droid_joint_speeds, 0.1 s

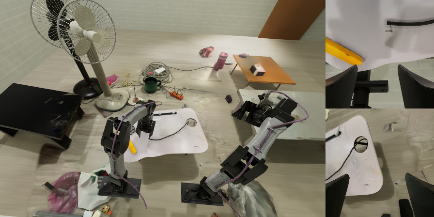R joints -45 94 102 -62 -43 -16, 336 -410 548, 78 18 -59, -6 -93 -36, 87. L joints -18 107 82 -68 0 -13, 282 133 339, -4 2 -100, -8 -100 -2, 62. Camera -129 11 1126, 64 2 -77, 7 -100 3

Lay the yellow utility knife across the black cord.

[0.00, 0.00, 0.00, 0.00, 0.00, 0.00, 0.00, 0.31, -0.24, -0.34, 0.12, -0.01, -0.31, 0.29]
